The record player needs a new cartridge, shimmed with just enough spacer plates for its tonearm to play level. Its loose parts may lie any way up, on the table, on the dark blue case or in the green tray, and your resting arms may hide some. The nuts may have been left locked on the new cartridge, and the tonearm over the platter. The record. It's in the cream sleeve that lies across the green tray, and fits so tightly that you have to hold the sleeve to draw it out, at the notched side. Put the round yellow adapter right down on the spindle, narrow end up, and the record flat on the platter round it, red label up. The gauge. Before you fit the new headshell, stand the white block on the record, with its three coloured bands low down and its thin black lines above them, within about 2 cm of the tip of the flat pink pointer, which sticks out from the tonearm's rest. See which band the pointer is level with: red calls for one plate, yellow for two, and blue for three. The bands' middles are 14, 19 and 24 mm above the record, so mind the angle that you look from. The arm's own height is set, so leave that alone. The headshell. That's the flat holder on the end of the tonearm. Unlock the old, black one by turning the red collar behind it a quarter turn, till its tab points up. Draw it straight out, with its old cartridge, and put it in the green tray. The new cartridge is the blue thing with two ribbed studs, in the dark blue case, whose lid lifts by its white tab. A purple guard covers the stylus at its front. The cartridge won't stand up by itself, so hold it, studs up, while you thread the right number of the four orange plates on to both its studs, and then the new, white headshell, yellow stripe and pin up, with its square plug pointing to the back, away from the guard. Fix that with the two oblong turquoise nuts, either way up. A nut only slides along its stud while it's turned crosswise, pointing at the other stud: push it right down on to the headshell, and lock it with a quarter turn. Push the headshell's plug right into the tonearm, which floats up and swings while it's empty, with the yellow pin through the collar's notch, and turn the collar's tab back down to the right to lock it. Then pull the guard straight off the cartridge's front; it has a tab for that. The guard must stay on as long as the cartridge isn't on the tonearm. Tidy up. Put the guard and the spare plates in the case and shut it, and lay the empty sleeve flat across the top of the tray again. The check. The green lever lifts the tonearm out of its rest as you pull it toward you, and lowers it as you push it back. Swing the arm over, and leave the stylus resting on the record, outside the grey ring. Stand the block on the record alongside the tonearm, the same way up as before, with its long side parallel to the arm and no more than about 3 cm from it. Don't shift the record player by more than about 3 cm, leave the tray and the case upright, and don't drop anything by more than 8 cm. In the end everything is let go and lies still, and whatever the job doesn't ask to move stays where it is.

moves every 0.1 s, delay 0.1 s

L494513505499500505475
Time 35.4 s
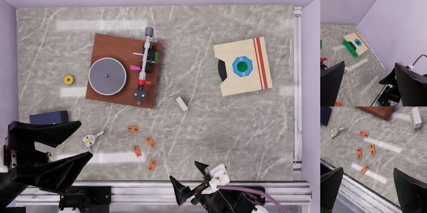C591 R514656203447552567585537538086 L458603235573497568549434444086

L488526511497501509475
L483535515496501513482
L481541517495502515500
L482541515496503516500
L482536512498504516500
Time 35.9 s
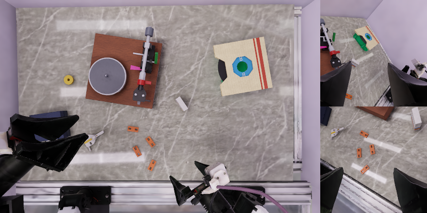C591 R514656203447552567585537538086 L452615241572509569557435450062

L482532512500505517500
L482529512501505517500
L482529512501505517500
L481531512501505517500
L480531513500505517500
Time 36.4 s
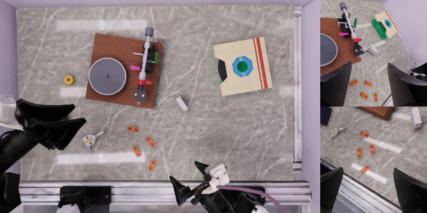C591 R514656203447552567585537538086 L444633248570529566568442454062

L479531515500505517500
L478531516500504518500
L477532517500504518500
L477532517500503518500
L476532518500503518500
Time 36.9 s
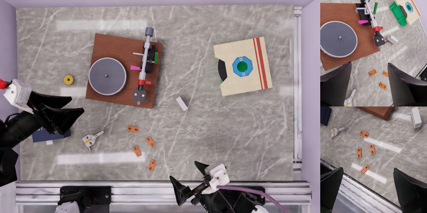C591 R514656203447552567585537538086 L437648254566545560575452454062

L475532518499503518500
L474531519499503518500
L474531520499503518500
L474532520499503518500
L474531520499502518500
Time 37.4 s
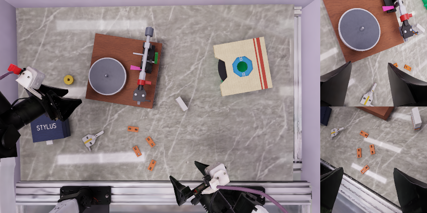C591 R514656203447552567585537538086 L430662260559558556581462455062

L473531521499502518500
L473531521499502518500
L473530522499503518500
L472531522499503518500
L472530523499503518500
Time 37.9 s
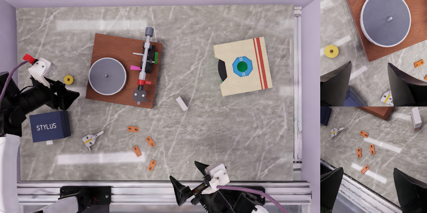C591 R514656203447552567585537538086 L420679266547573550586475455062

L472530524499503518500
L473530525500503518500
L474527525500503517500
L476523523501502516500
L479516523502502514500
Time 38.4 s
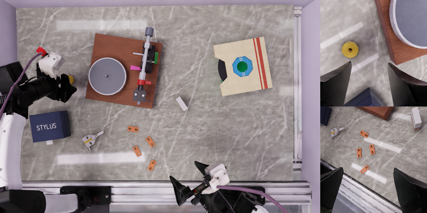C591 R514656203447552567585537538086 L412693271535583543588486455062

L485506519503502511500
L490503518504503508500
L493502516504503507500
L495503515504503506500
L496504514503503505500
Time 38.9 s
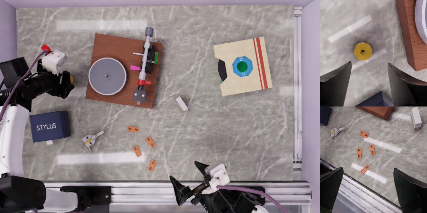C591 R514656203447552567585537538086 L407700274527587542589494455062

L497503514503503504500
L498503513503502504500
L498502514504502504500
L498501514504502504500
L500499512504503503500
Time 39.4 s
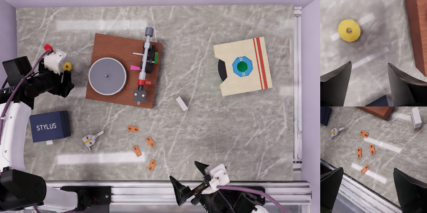C591 R514656203447552567585537538086 L406703275525588541589496455062

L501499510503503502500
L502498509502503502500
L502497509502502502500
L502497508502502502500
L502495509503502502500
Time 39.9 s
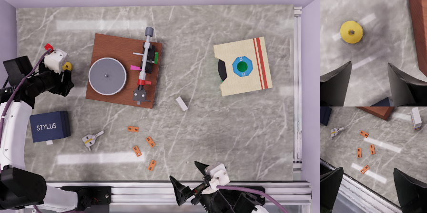C591 R514656203447552567585537538086 L405704275524588541589497455062

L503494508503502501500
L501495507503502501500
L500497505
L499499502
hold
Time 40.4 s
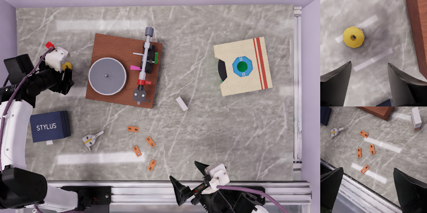C591 R514656203447552567585537538086 L406703278523587543588500453062

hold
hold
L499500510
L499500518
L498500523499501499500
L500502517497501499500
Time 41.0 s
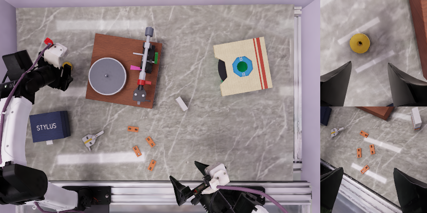C591 R514656203447552567585537538086 L405702284523586546588502453062

L503503508496501499500
L504502503496501499500
L505502500496501499500
L503501502496501499500
L502501502496501499500
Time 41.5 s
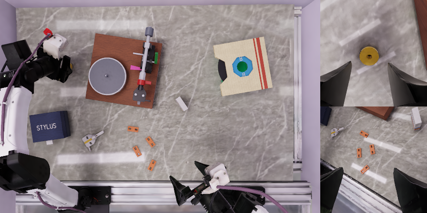C591 R514656203447552567585537538086 L404702290523586545588502452062

L502502502496501499500
L503502500496501498500
L503502497496501498500
L504502495497501498500
L504502493497501499500
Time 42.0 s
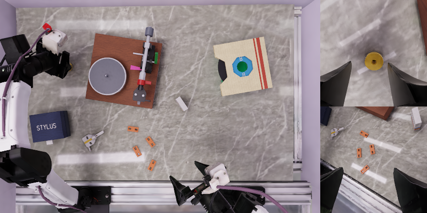C591 R514656203447552567585537538086 L404702292523586545587502451062

L504502493497500498500
L504502493497500498500
L505502493497500498500
L504501494497500499500
L504501495
L503500497
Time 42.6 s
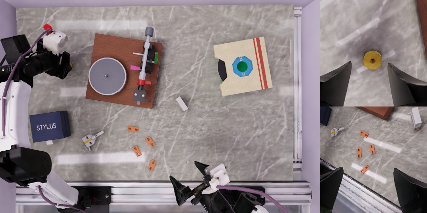C591 R514656203447552567585537538086 L404703291524587543587500451062

L502500499
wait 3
L500504501
L500508501
L500509501
L500512501
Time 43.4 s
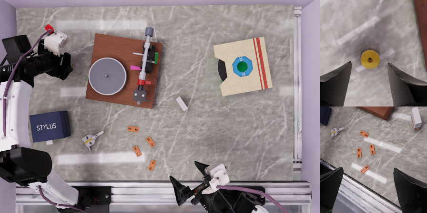C591 R514656203447552567585537538086 L405703291524587542587500451062

L500515501
L500517500
L500516501
L500517501
L500518501
